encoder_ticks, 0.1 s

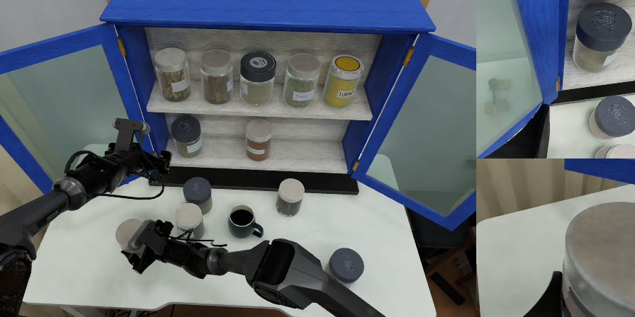R joints 64 152 -99 -1 -26 -1, 267 288 143, 38 84 -39, 91 -41 0, 80. L joints -8 86 -51 15 8 -15, 415 245 331, 75 -12 -65, -15 -99 0, 99. Camera -90 4 965, 62 2 -79, 4 -100 0
2777,3782,919,2042,1747,2034,80,1960,3028,1464,2223,2143,1883,99

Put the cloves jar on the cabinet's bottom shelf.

2777,3781,921,2041,1737,2036,68,1960,3028,1464,2223,2143,1883,100
